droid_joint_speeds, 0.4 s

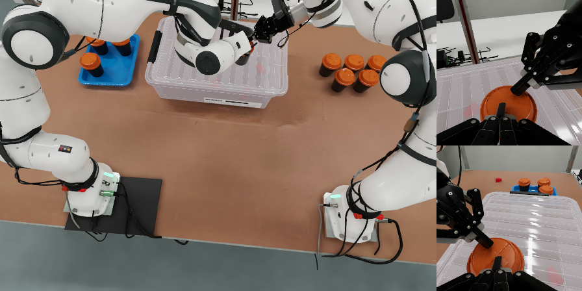R joints 21 26 4 -96 63 118 -111, 567 -64 286, -16 81 -57, 98 20 0, 0. L joints -3 31 -56 -108 103 136 -103, 535 -26 286, 78 -27 -56, -32 -95 0, 0. Camera -202 -2 1038, 37 2 -93, 9 -100 1

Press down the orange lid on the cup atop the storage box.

[-0.04, -0.13, -0.03, 0.00, -0.06, -0.11, 0.09, 0.55, 0.19, -0.21, -0.15, -0.06, -0.28, 0.00, 0.13, 1.00]
